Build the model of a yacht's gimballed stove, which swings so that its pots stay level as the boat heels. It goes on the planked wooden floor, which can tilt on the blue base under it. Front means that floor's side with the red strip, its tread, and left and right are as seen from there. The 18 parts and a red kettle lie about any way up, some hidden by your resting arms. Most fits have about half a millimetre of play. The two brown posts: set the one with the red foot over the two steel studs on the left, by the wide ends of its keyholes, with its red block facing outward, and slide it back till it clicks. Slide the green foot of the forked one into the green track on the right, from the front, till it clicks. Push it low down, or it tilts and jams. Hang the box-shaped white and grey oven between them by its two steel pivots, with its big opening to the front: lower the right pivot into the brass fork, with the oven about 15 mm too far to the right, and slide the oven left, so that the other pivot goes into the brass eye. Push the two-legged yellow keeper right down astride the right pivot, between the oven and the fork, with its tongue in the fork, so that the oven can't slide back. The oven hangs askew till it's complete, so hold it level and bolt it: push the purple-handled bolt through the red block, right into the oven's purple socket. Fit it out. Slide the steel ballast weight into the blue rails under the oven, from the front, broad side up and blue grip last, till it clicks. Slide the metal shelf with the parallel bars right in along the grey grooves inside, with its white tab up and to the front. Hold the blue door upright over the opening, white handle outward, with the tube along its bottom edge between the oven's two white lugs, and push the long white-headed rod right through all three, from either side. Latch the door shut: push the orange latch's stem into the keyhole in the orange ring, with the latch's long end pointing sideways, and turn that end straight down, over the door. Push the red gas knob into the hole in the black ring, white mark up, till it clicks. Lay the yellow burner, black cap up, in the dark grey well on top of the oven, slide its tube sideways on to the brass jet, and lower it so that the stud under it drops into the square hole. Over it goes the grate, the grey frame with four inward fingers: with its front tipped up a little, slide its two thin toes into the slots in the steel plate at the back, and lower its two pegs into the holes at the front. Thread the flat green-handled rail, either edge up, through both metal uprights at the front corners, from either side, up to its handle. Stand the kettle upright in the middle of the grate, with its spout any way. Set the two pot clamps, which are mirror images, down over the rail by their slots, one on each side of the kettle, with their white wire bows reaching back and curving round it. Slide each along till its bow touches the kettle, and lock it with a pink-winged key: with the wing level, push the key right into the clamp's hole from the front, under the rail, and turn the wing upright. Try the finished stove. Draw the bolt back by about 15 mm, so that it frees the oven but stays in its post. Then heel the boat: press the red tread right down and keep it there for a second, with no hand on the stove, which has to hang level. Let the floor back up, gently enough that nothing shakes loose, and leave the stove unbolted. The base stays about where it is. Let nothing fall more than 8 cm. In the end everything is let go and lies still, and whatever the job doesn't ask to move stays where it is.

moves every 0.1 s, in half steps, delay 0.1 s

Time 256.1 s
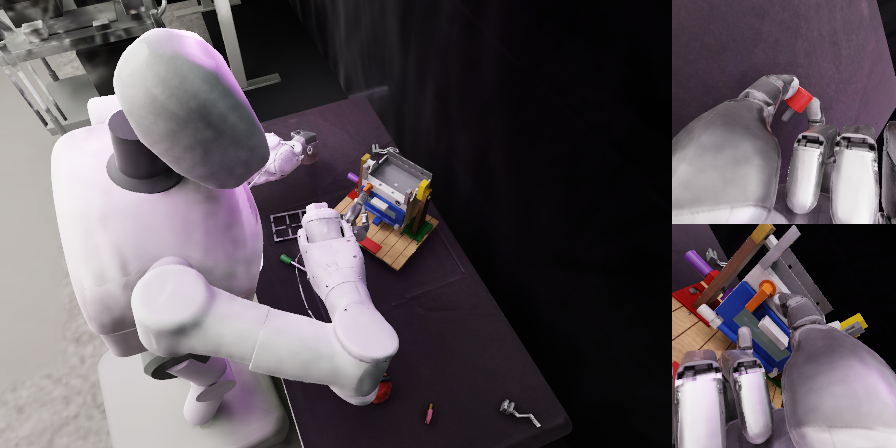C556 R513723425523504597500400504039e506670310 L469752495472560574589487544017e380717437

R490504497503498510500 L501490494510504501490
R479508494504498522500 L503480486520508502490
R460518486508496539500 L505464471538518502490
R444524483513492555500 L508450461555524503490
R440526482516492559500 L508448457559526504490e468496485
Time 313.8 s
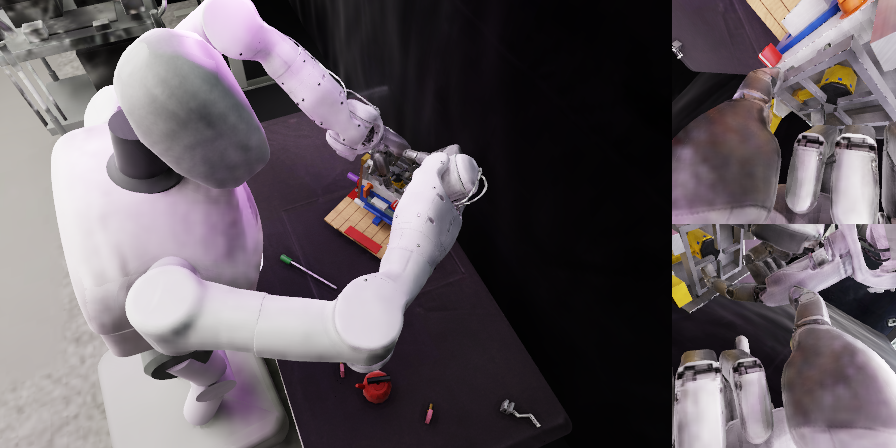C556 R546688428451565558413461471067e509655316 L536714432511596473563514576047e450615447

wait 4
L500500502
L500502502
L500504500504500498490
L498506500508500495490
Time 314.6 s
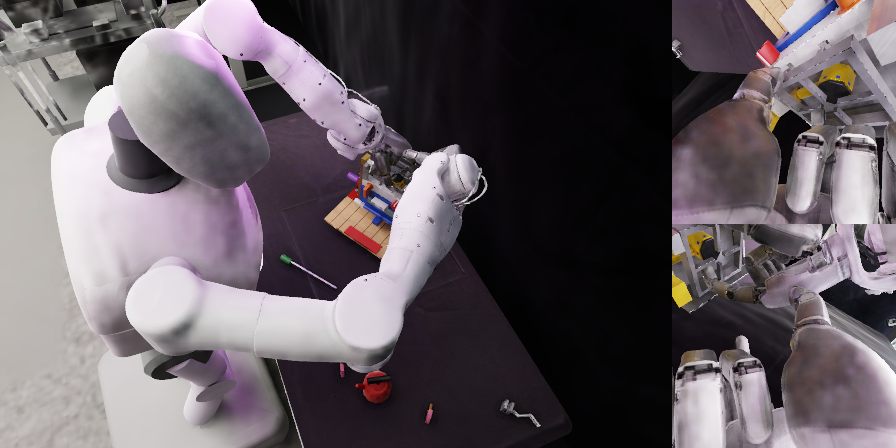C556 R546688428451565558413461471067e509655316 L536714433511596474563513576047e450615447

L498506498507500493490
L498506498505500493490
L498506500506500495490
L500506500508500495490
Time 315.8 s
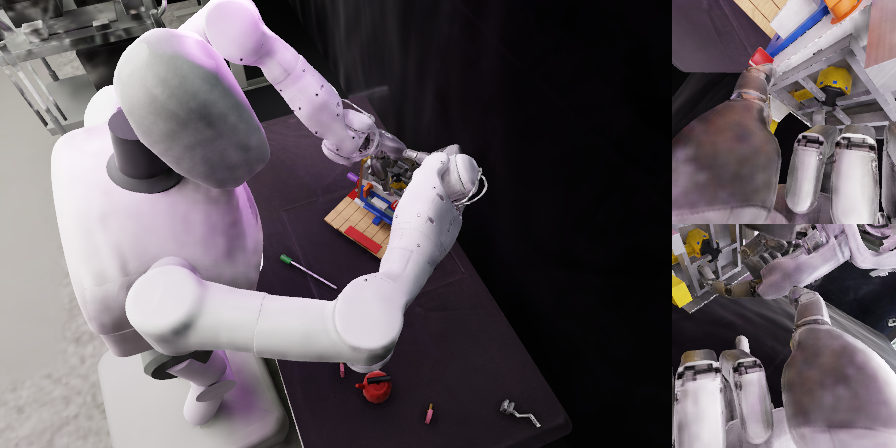C556 R546688428451565558413461471067e509655316 L536716433517597481564504577061e451614444

L493460511
L493460509
L494478505
L498494502
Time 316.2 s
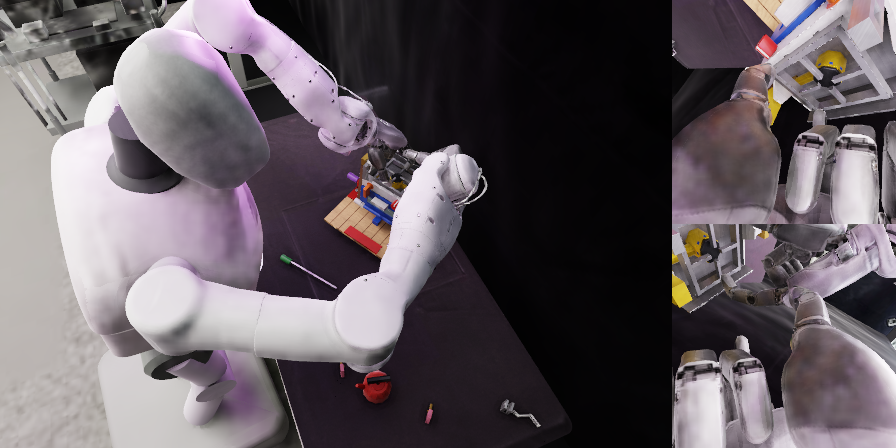C556 R546688428451565558413461471067e509655316 L534708435517597481564504577062e447610445

hold
hold
R489502487499494492500
R478504476498486484500
R457508452499476470492
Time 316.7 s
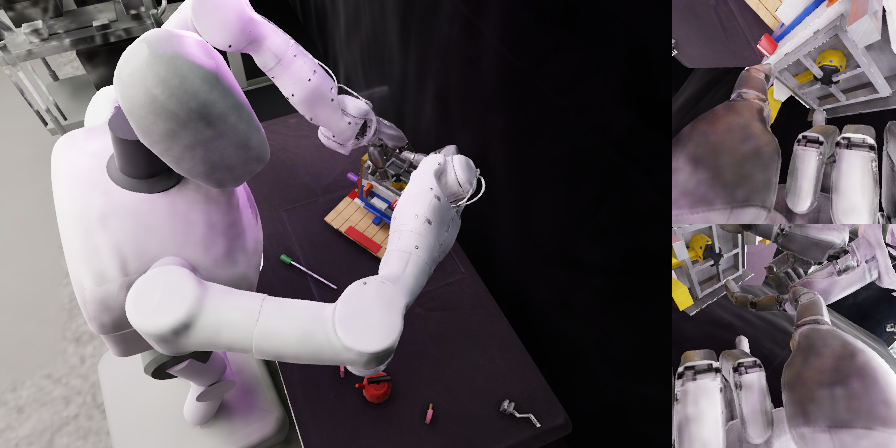C556 R544688427452568556412464468067e508655313 L534708435517597481564504577062e447609445

R437510434500466458492
R433516428500466456500
R431522432498468458500
R430538442497470466500
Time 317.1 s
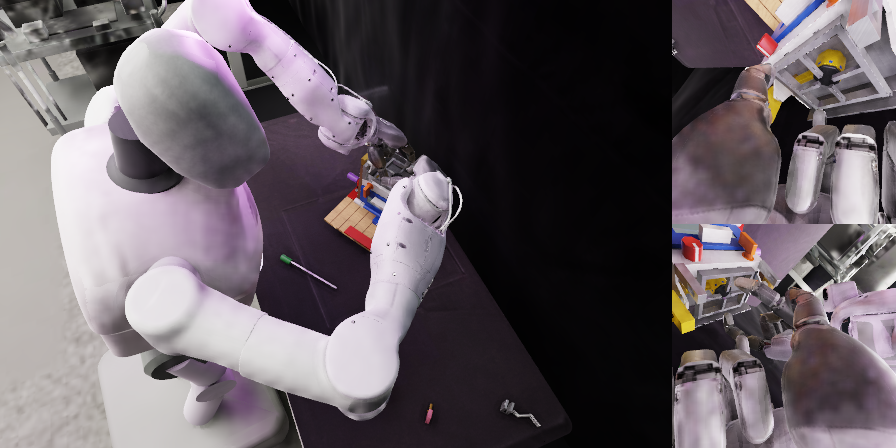C556 R530691414463581545416490447062e505654298 L534708435517597481564504577062e447609445

R429550453496474474500
R431564469494480482500e485504469
R434572478495484488500e492506483
R434574484493486493490
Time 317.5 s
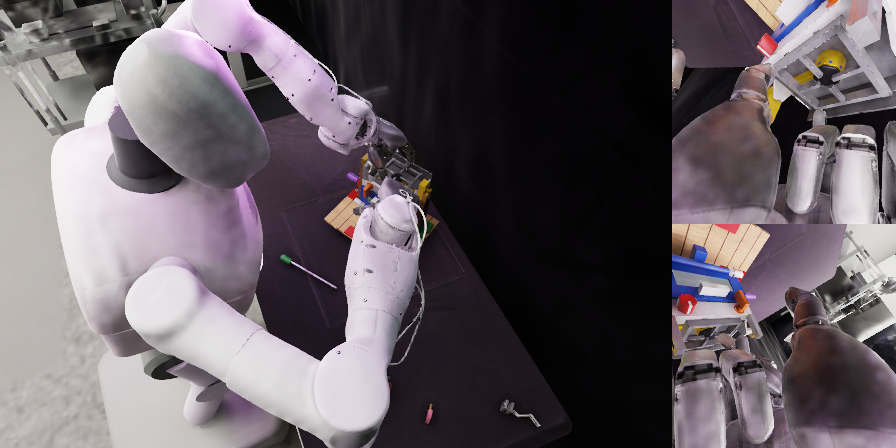C556 R515703405471589536426503433062e501655288 L534708435517597481564504577062e447609445

R434576486491488495490
R435578488493488495489
R435578488493488495494
R435578488493488495491
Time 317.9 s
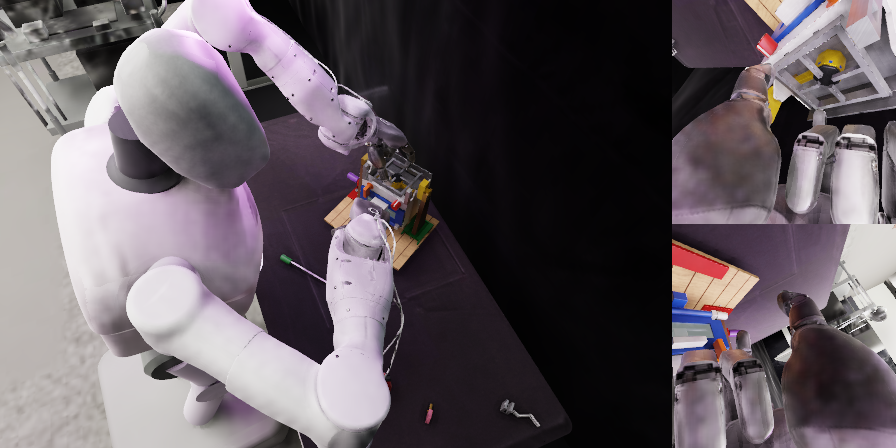C556 R502719402472592529432502426045e501659288 L534708435517597481564504577062e447609445

R435576488493488495494
R435576488491488495491
R435578488493488495494
R433578488493488495491
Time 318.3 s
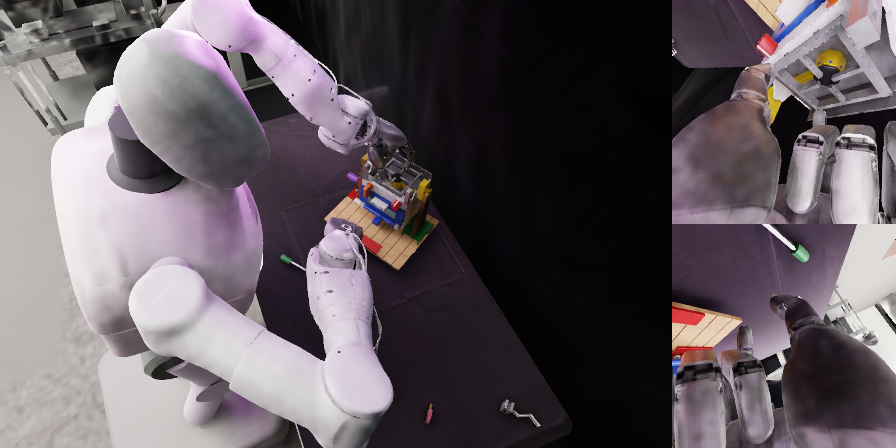C556 R488736399474594521439501421032e502664291 L534708435517597481564504577062e447609445

R432578486491488495494
R449556491495490494495
R467536495498494496500
R484518498
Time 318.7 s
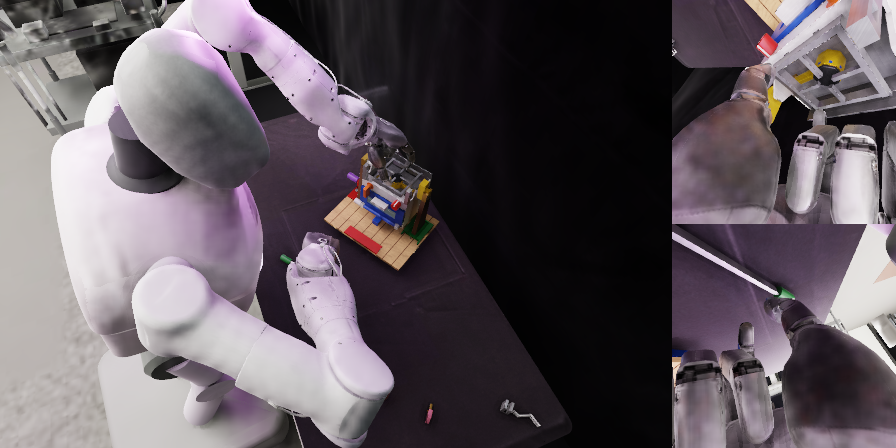C556 R476750397477596516445500416022e502670296 L534708435517597481564504577062e447609445

R494506499
hold
hold
R496520502
R492540505
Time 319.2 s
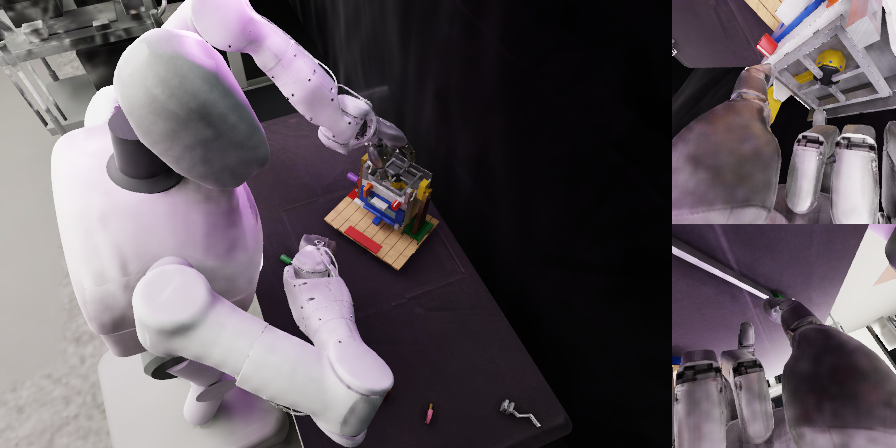C556 R475752397477596515446500416021e502672297 L534708435517597481564504577062e447609445

R490544505500500502493
R492540503500500502493
R494530503
R494520503
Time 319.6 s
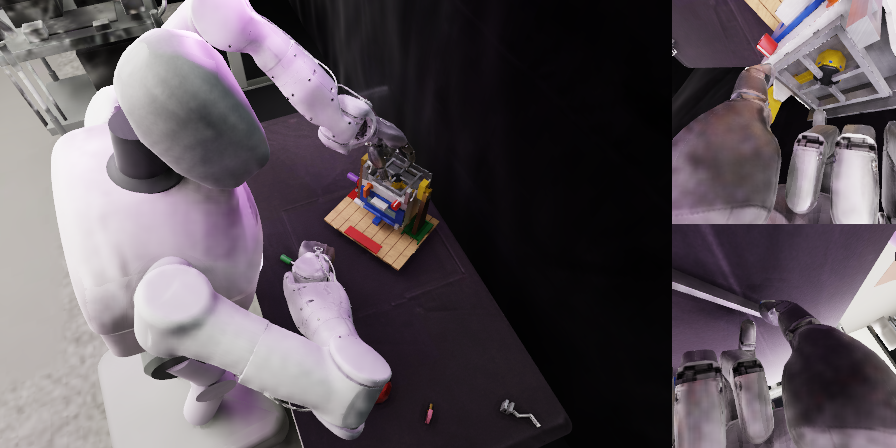C556 R474760398477596515446500416013e502676300 L534708435517597481564504577062e447609445

R496510500
hold
hold
hold
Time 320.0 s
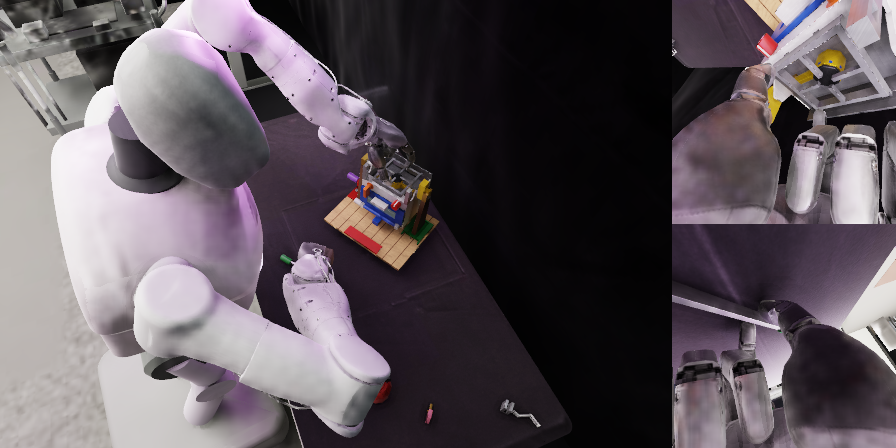C556 R473762398476596515446500416013e502677301 L534708435517597481564504577062e447609445

hold
R500500500500500500487
R500500500500500500487
hold
hold
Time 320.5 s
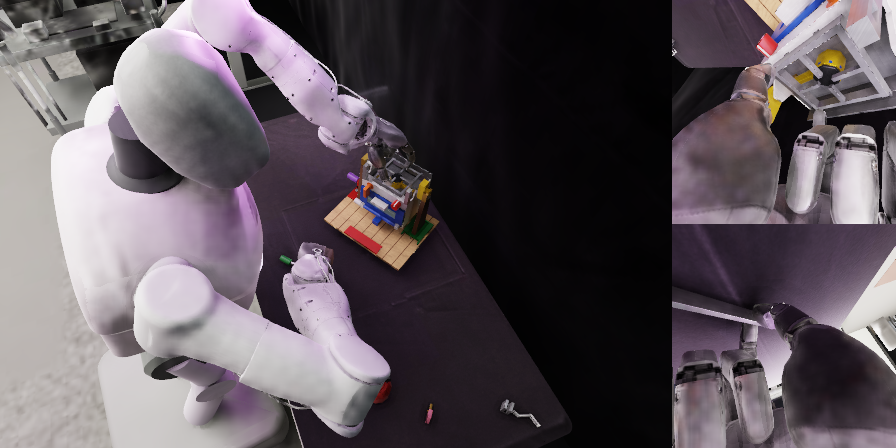C556 R473762398476596515446500416003e502677301 L534708435517597481564504577062e447609445

hold
R500496500
R500490500
R500480500
R502474500
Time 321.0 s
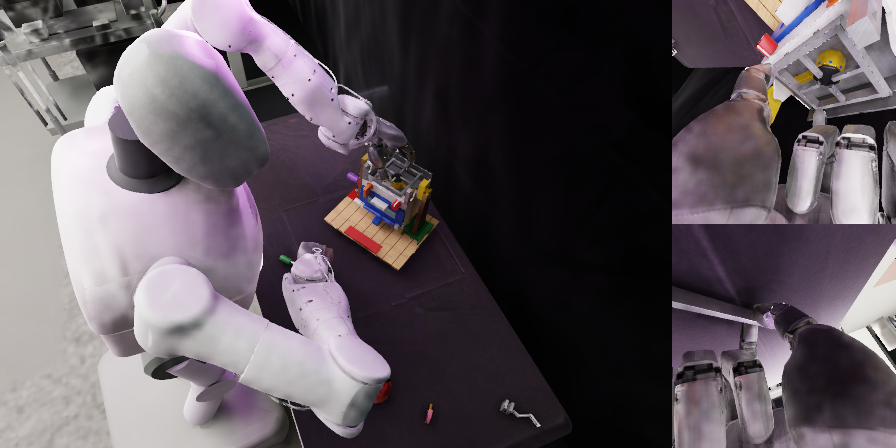C556 R473761398476596515446500416003e502676301 L534708435517597481564504577062e447609445

R502466500
R502460500
R502476500
R502494500e495504492
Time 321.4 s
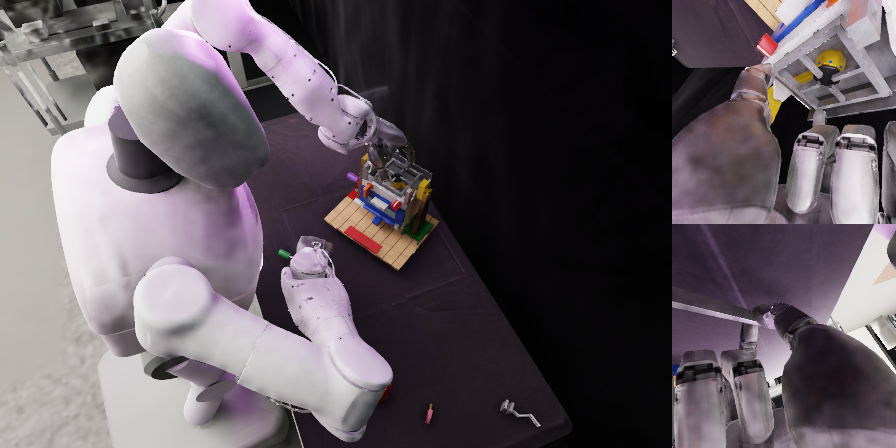C556 R473754398476596515446500416003e502674299 L534708435517597481564504577062e447609445

Re495508494
hold
hold
hold
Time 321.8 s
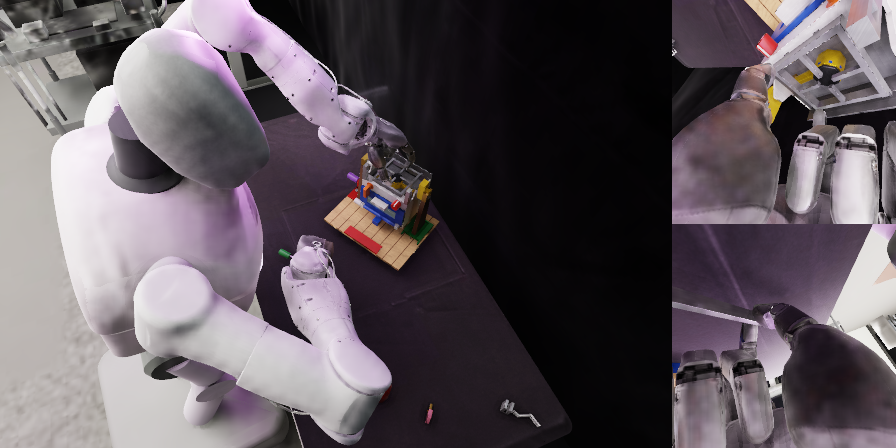C556 R473754398476596515446500416003e502674298 L534708435517597481564504577062e446609446

R506490503503500510500 L486498497499510494500
R513480507506502518500 L473496493499520490500
R530462515509504535500 L449492489498536480500
R540448522515504551500 L428490485497552472500
R544442524517506555500 L422488483495556470491
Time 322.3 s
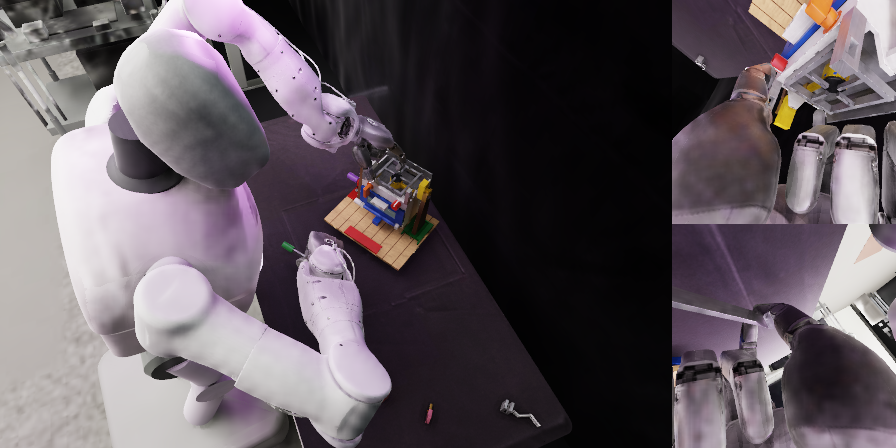C556 R477748400457588520445493417003e501673296 L525707433523594476579497561062e441607451

R542444522515506555500 L424488483495554470491
R542446520515506555500 L424488483495552472476
R540446522515506555500 L424488483497552472481e452518563
R540446522515504555500 L424490485497552470489e448528567
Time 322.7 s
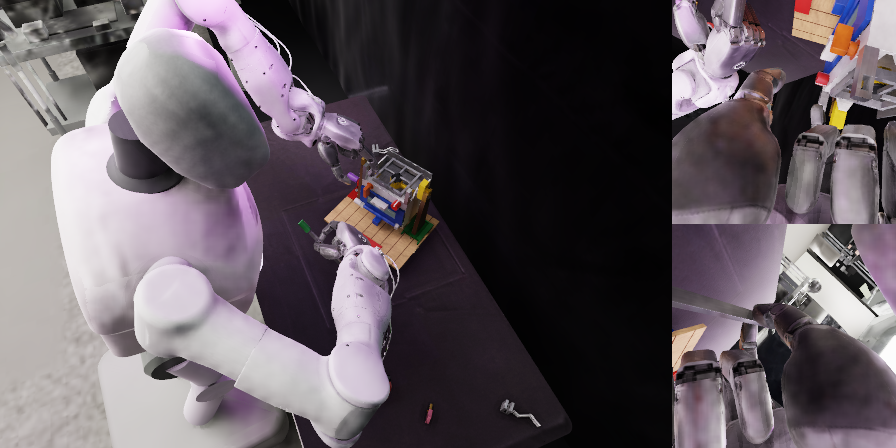C556 R486735405427560532447480418003e501674296 L509705429530587462594479525039e432606461

R538446522517504555500 L424490485495554470500
R528460517512504539500 L422490483495556472500
R517474510506502525500 L422490483495554472500e443544558
R509488505503502514500 L449512473498538478500e470552547
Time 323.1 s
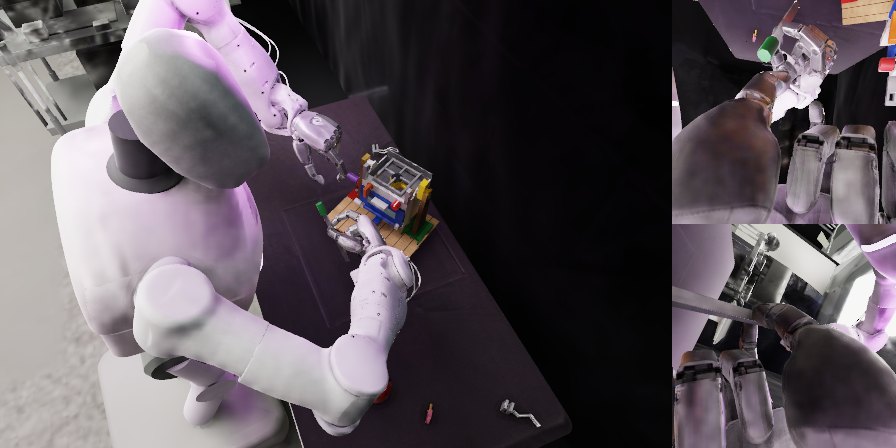C556 R493725409413529539453471417003e501678301 L492702425529579447590458487032e424612472

Re492518497 L479534466499524486500
Re491516495 L492522477497512494500
L497506492
hold
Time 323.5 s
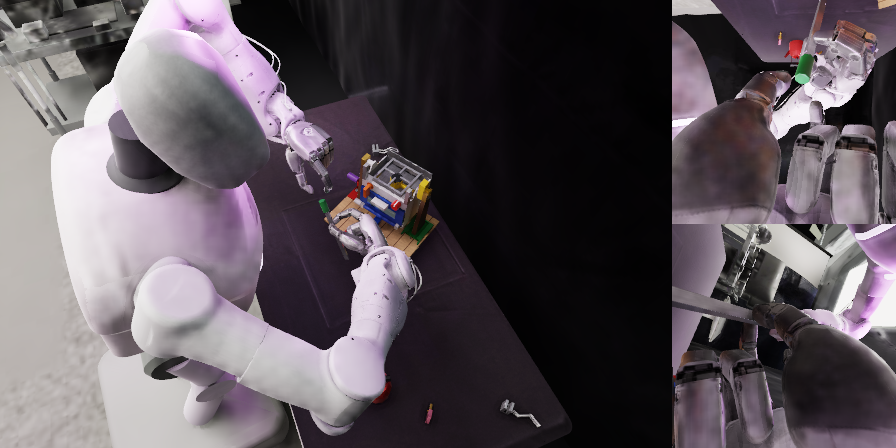C556 R494724410412525540454470417003e501680301 L487706420527576441583451474032e422620477

hold
hold
hold
hold
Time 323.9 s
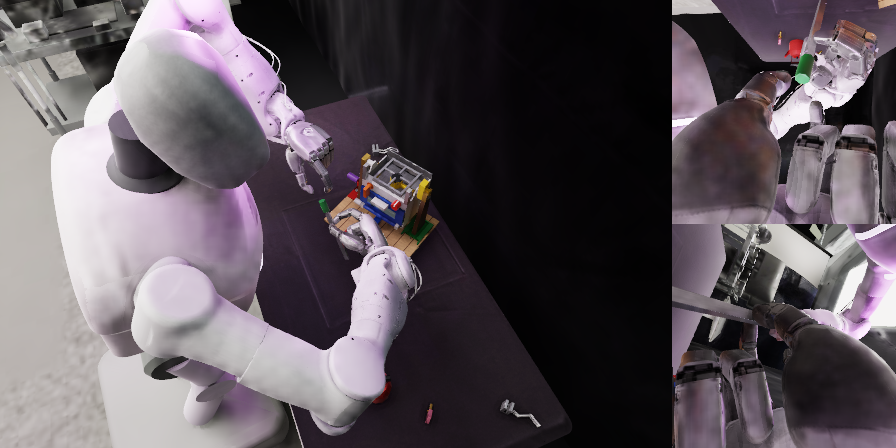C556 R494724410412525540453470417003e501680301 L487706420527576441583450474032e423620477

hold
L502506496
L503510492502498502500
L503512492
L503510492e484526520
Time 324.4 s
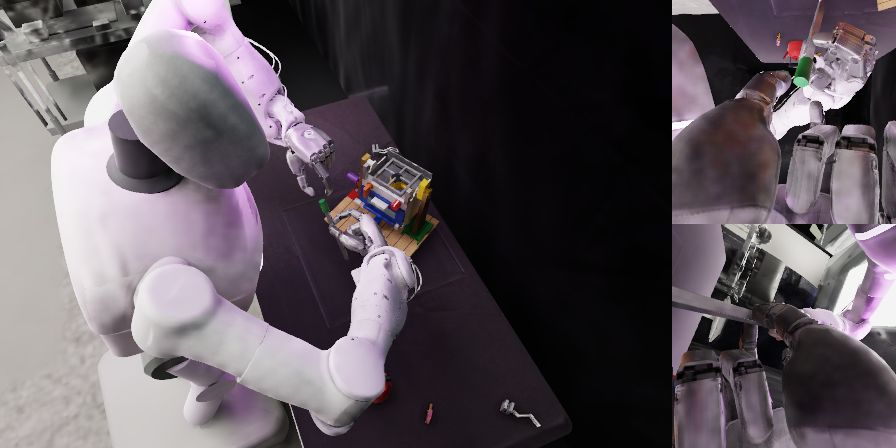C556 R494724410412525540454470417003e501680301 L488708419527577442583451475032e424621477

L503508494e476532526
L502508498
L501508494
L501506494e485522515
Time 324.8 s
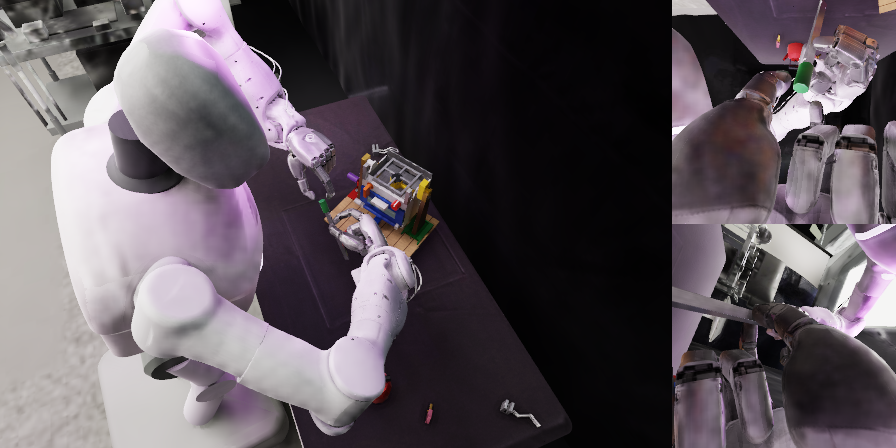C556 R494724410412525540454470417003e501680301 L488709418527577442584451475032e421625480

L502506496500498500500e476530520
L502508500
L502506496
L502506496e485524513
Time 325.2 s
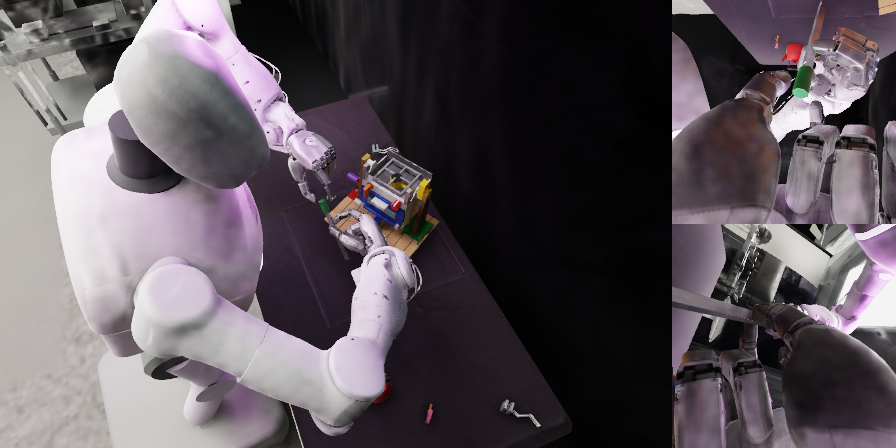C556 R494724410412525540454470417003e501680301 L489711417528577442584451476032e419629483

L502504496e476530518
L502504500500498502492
L502506498500500500492
L502506496e489524509
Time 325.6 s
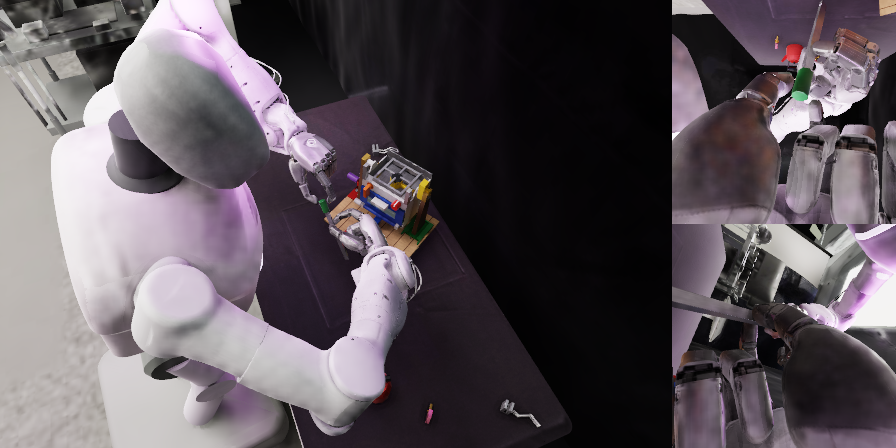C556 R494724410412525540454470417003e501680301 L489711416527577442584451476025e417633485

L502506496e483528512
L502508498
L502506496
L500504496
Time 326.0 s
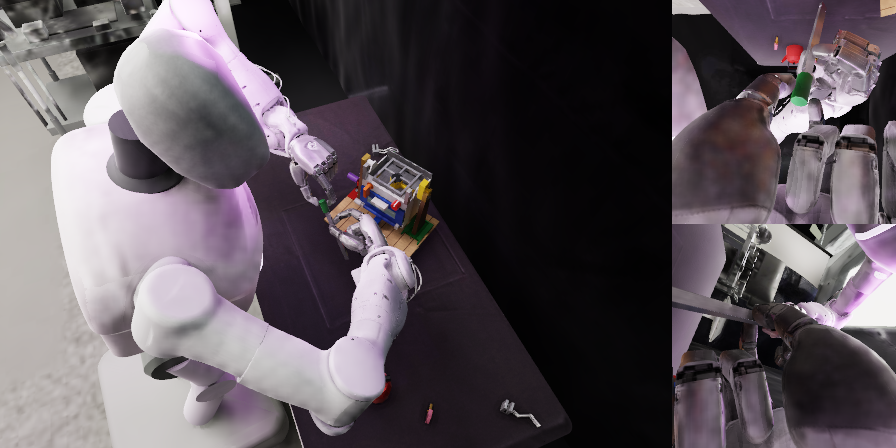C556 R494724410412525540454470417003e501680301 L489713415528577442584451475023e415637486

Le488514505
Le489514507
hold
hold
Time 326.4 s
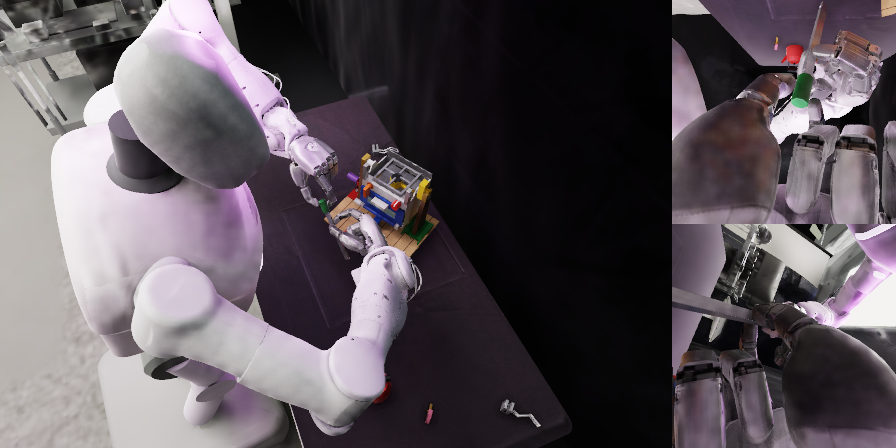C556 R494724410412525540454470417003e501680301 L489713415528577442584451475023e414638486

hold
L502500500500500500483
L500500500500500500483
L500500500500500502495
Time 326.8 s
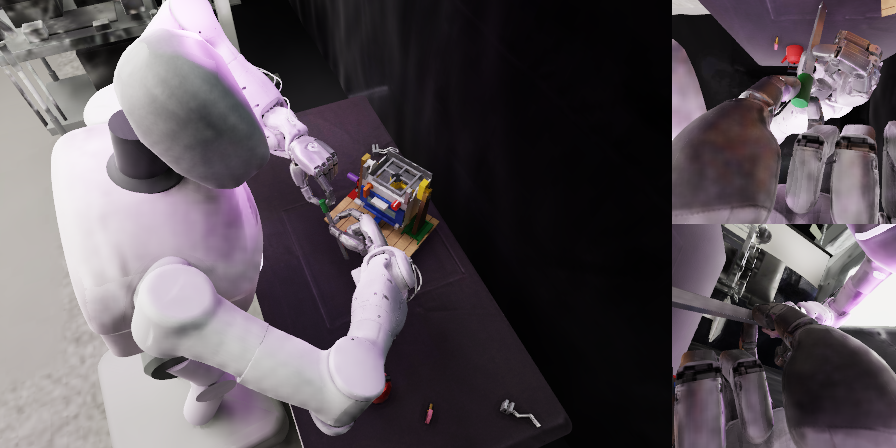C556 R494724410412525540454470417003e501680301 L489713415528577442584451475014e415638486

L500500502500500502495
L500500502500500500495
hold
hold
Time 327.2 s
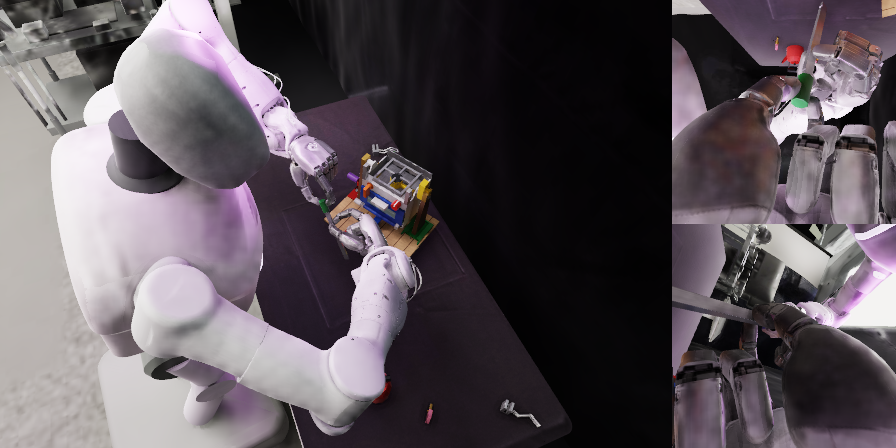C556 R494724410412525540454470417003e501680301 L489713415527577442584451475014e414638486

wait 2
R502498500500500500520
R502498498500500500520
R519494492500500500513
R533490487
R538486482e495504494
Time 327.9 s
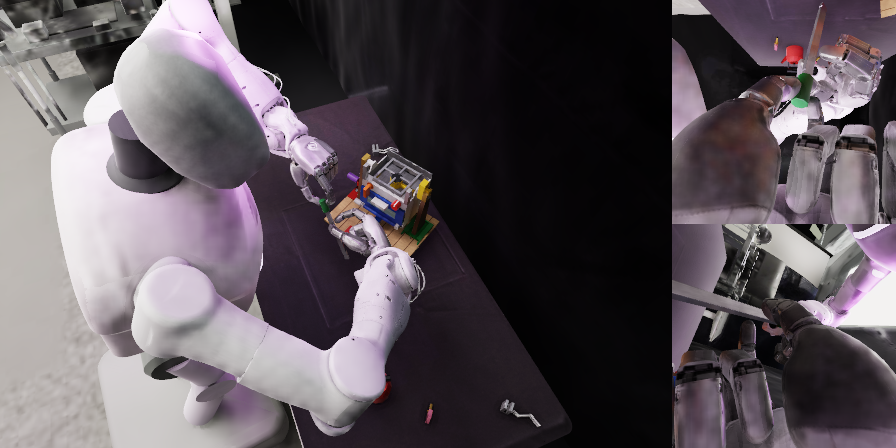C556 R497724408412525540454470417017e501680301 L490713415527577442584451475014e414638486

R540486482e495508494
R521494490
R504498498
hold
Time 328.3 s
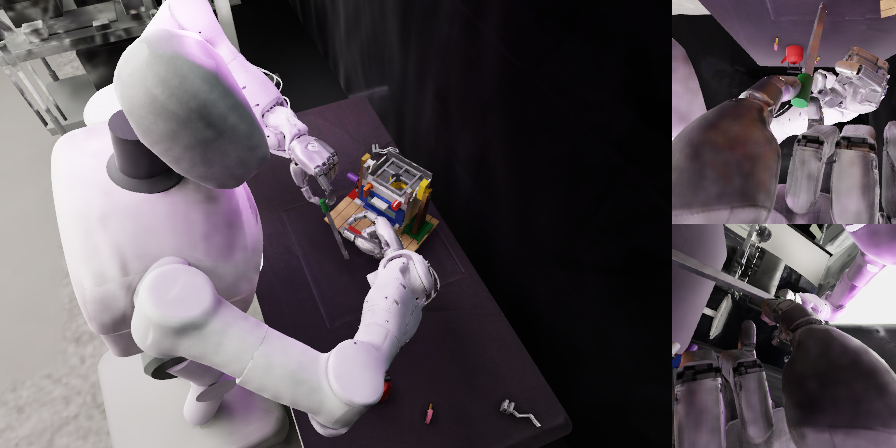C556 R503722406412525540453470417017e500680300 L490713415527577442584451475014e414638487

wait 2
R502496504503502494508 L499500506493494507490
R505492508507504487508 L497498512485490511490
R513486513512510479522 L495496527472480523490
R520482516517516470518 L492496539461470532490
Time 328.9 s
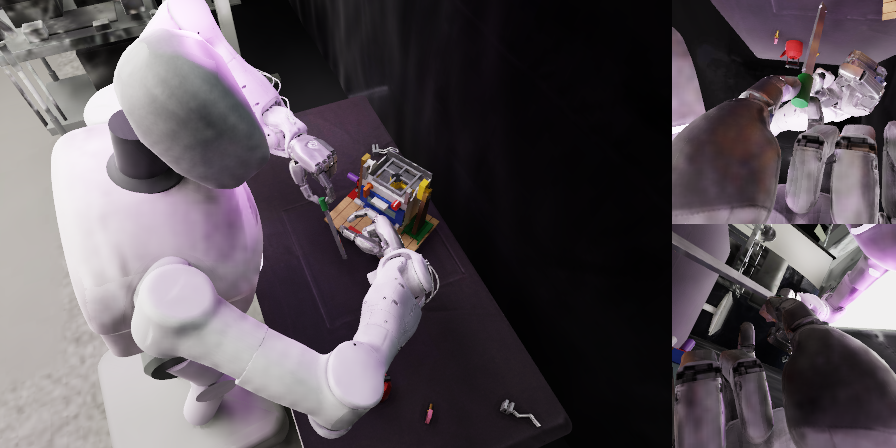C556 R504721407415530543449477417029e500680299 L489713417525573437588456485014e412640487

R522478518519518464523 L492496543457468532490e439536514
R520478520519516464515e488510483 L492494541457470532490e441534512
R522476524522518460508e489512485 L490494543457470534490
R524474524526522455500 L490494543457468534490
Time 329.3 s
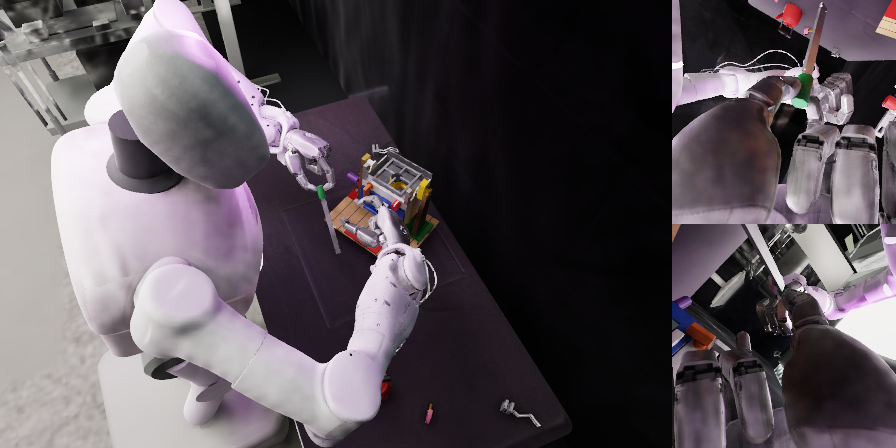C556 R508716411431543558437504423054e498680295 L487711426525557422597480517014e400646490

R526472524526522455500 L492494541457468534490
R527474526524522456500 L492494541457470534490
R527472526524522456500 L490494541457470534490
R525472526526522455500 L490494541457468534490
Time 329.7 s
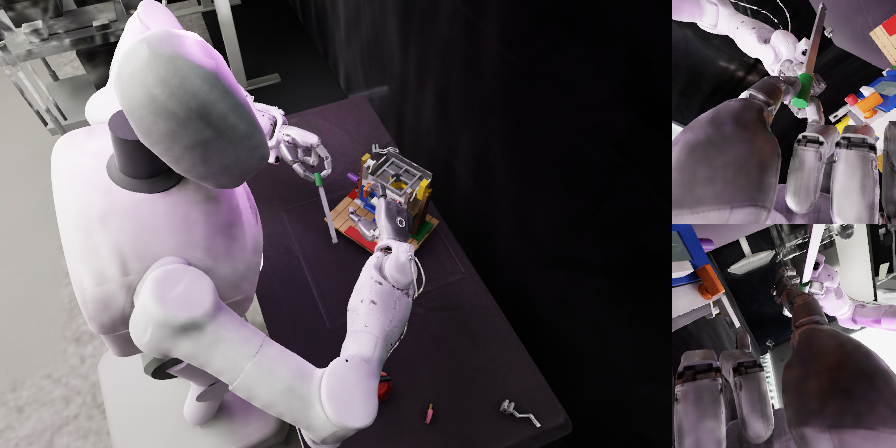C556 R514711416459550576433540438055e497681294 L486710434532537413591515540014e390648490

R525472526526522455510 L492496543457468532490
R525472526526522455510 L492496543457468532490
R518480520519516466509 L492494541457470534490
R509486513512508479505 L492492541457470534490
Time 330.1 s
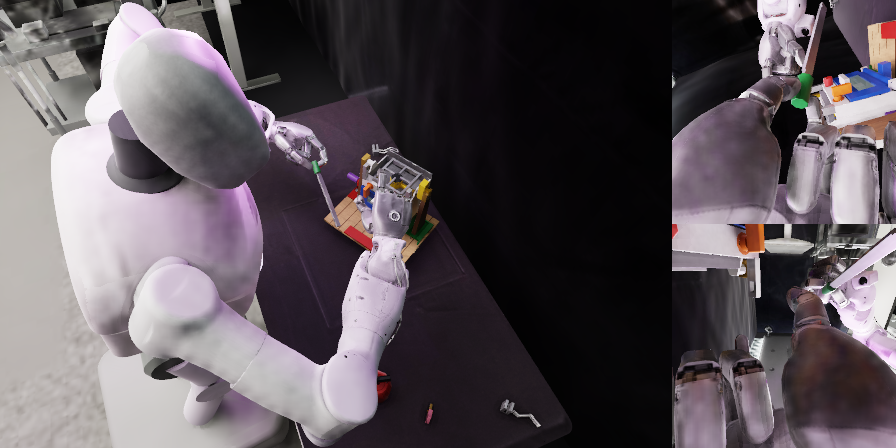C556 R520705422488543589443570458064e497683296 L484709443546518413571551549014e380649489

R505492506505504491500 L492492541457468534490
L490492541457468532490
L490492541457470532490
Re492514499 L492494541457470534490
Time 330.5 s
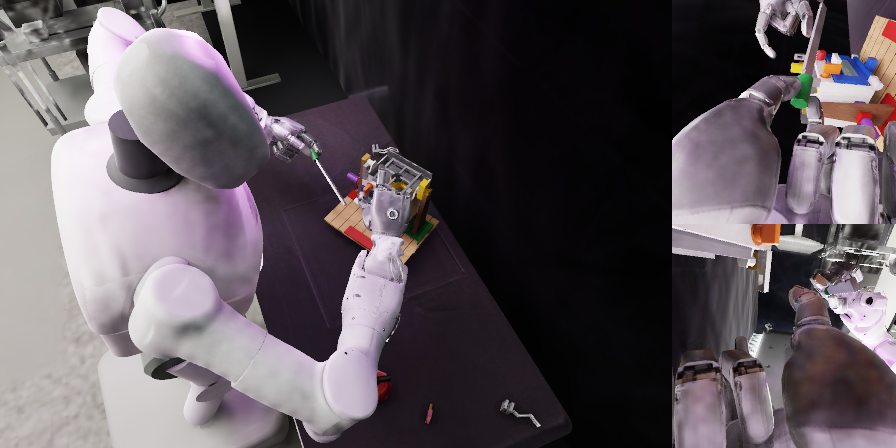C556 R521704423493541591446575462067e497684297 L482707452563505423543581540014e370650486

Re492516499 L492492541457470534490
L492492541457468532490
L492492541457468532490
L492494541457470534490
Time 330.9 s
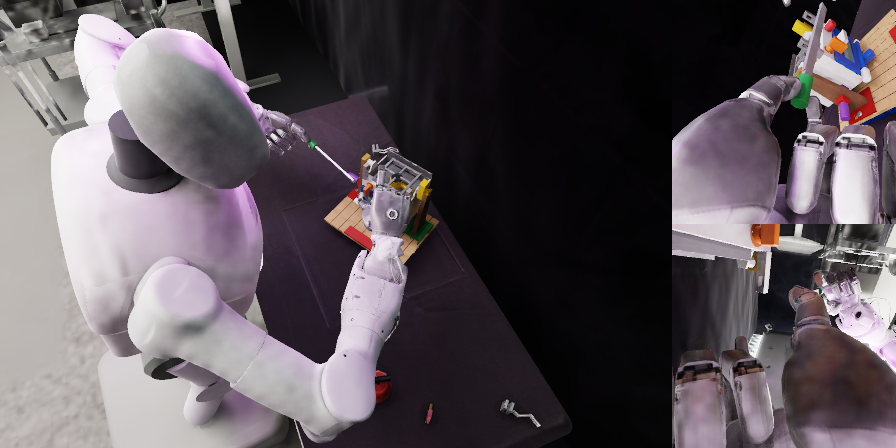C556 R520704423493541591446575462067e497685297 L481706461579500439513598517014e363651483

L504514542470478525490
L516536543481486514490
L512526521493494507490
Re494510501 L502506504
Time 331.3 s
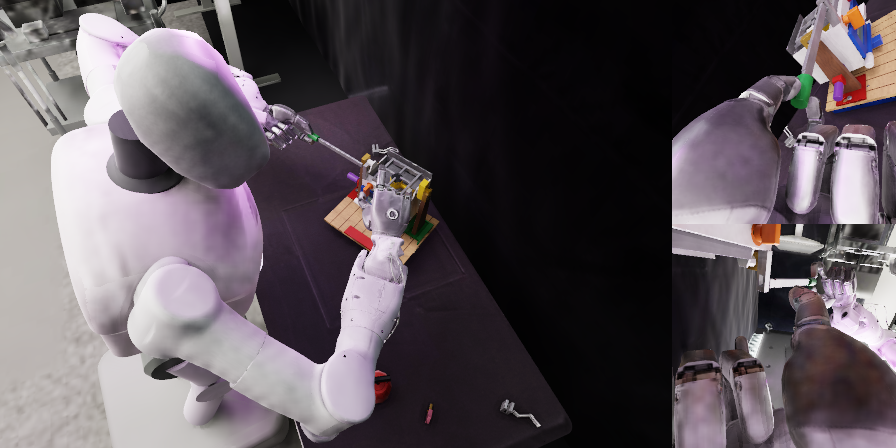C556 R521704423493541591446575462067e496686297 L482709470587502451496600497014e364651484

Re494510501
hold
hold
hold
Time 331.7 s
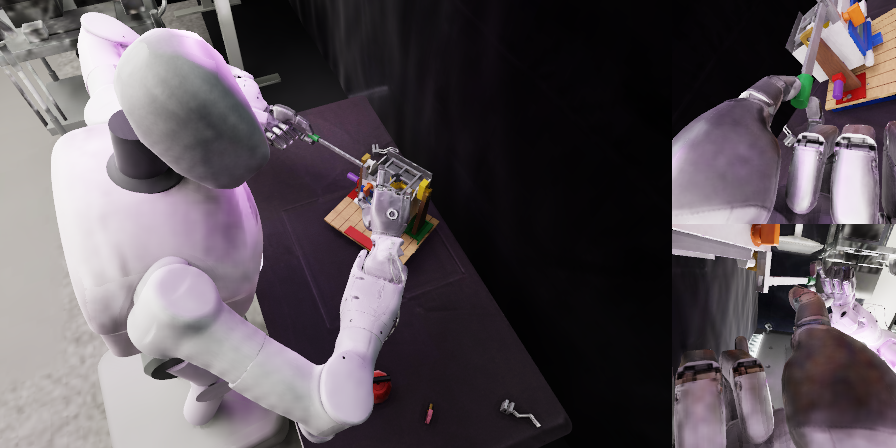C556 R521704423493541591446575462067e496686297 L482710470587502451496600497013e365651484

hold
hold
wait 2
L500500498496500500490
L500502498492502503490
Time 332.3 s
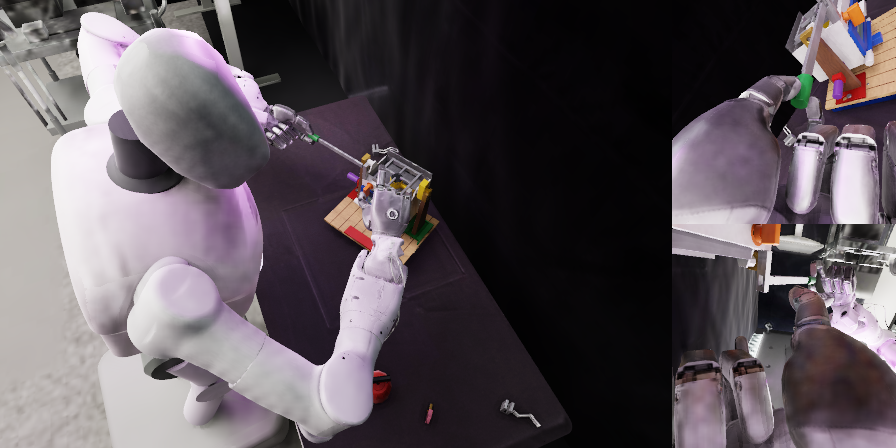C556 R521704423493541591446575462067e496687297 L482710470587502451496600497013e365651484

hold
hold
hold
hold
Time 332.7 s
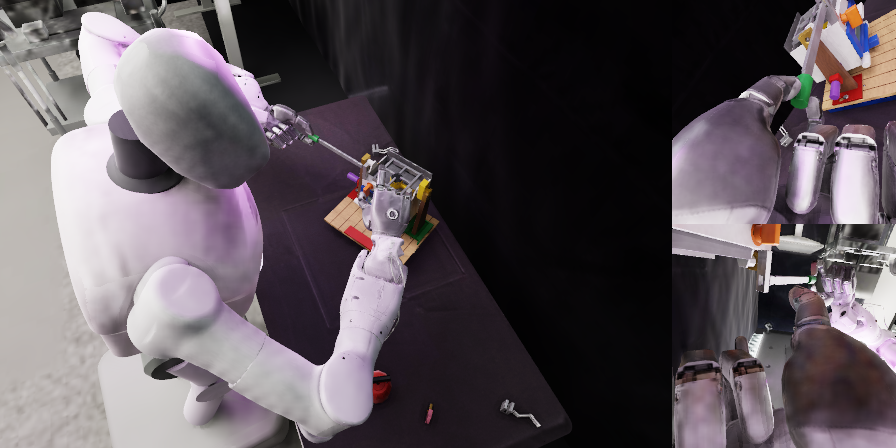C556 R521704423493541591446575462067e496687297 L482710470587502450494600494013e365651484

L500498500
L498498500
L500498498
L504498496
L506500495
L506500495
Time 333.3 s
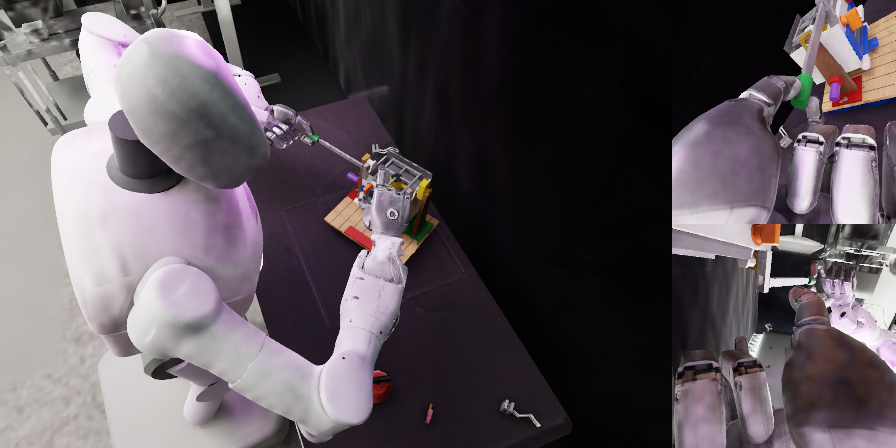C556 R521704423493541591446575462067e496687297 L482710469587502450495600494013e365651484

L506500495
L504500498
L504500498
L504500496
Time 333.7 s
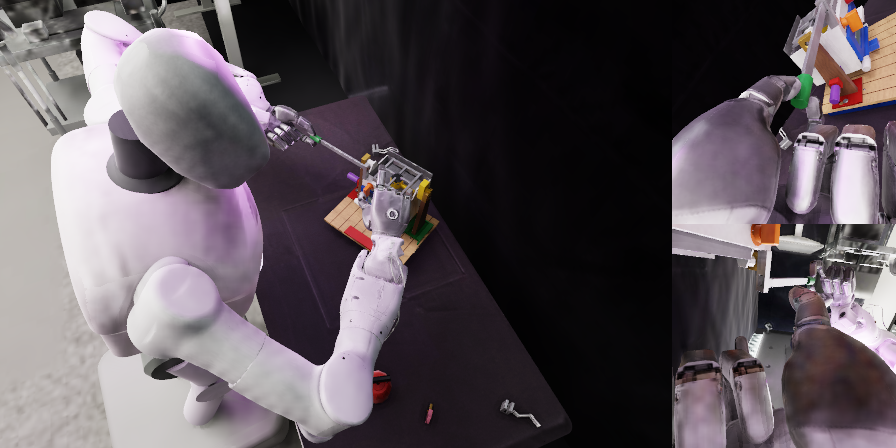C556 R521704423493541591446575462067e496687297 L483710468587502450494600494013e367650485

L506500495
L503500494
L503498494
L505498491
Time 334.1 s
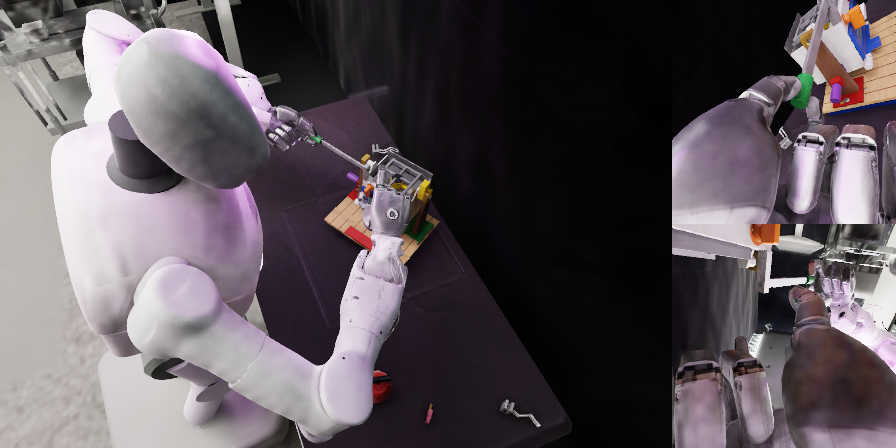C556 R521704423493541591446575462067e496687297 L484710468587502451494600494013e368650485

L507498491
L505498491
L501498494
L500498496
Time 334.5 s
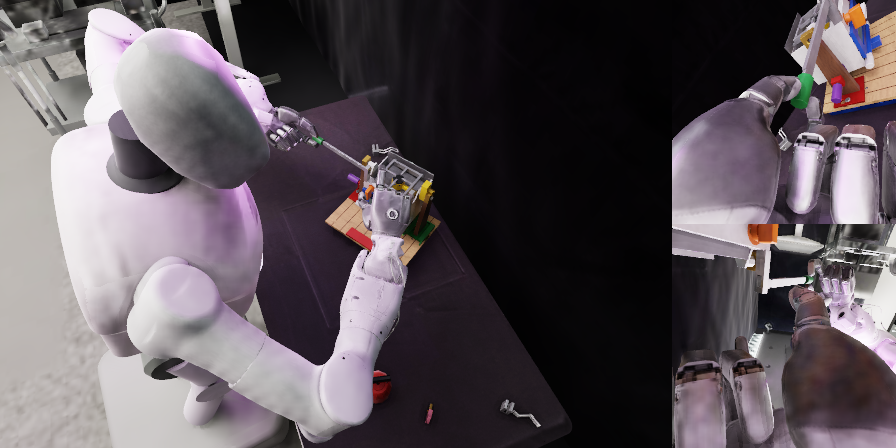C556 R521704423493541591446575462067e496687297 L485710468587502451494600495013e369650486

L502498496
L502498496
L500498496
L500498496
L500498496
L500498496
L500498496
L500498496
L500498496
L500498496
L502498496
L497498494500500500490
L493498495500498500490
L493498495500496500490
L494498497
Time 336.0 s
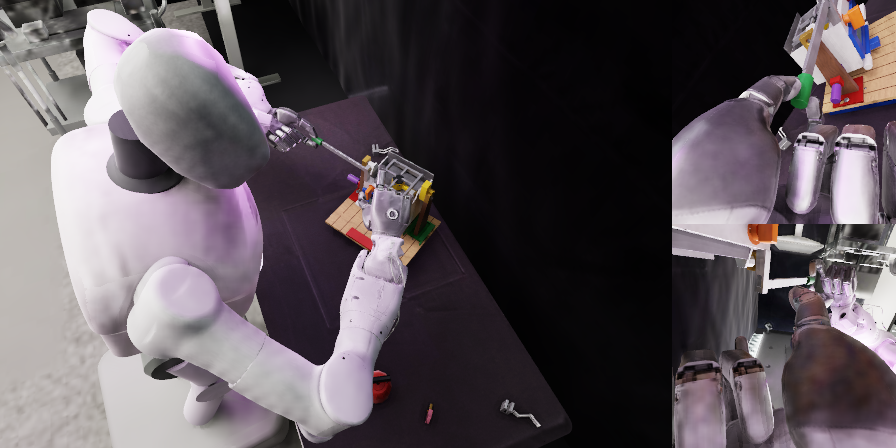C556 R521704423493541591446575462067e496687297 L484710467588503452494600494013e368650485

L492500499500496502490
L492500499
L492500501502496502490
L492500501
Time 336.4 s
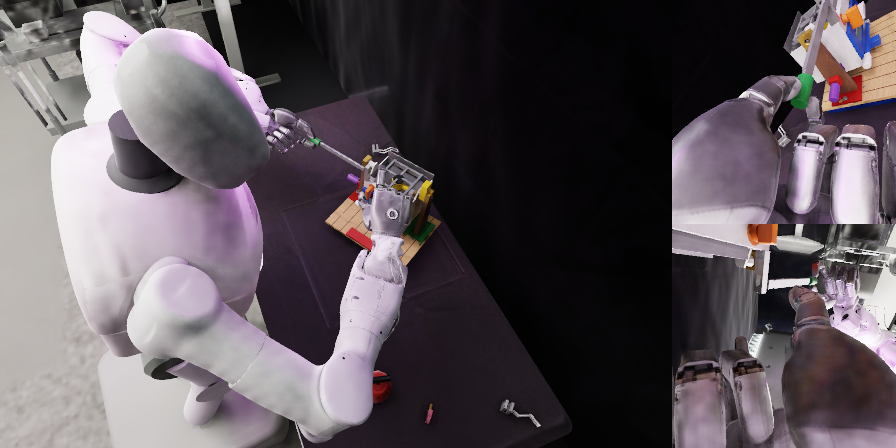C556 R521704423493541591446575462067e496687297 L483710466589504454493600495013e366651484

hold
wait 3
L502500502
L503500506498500502490
L503500506
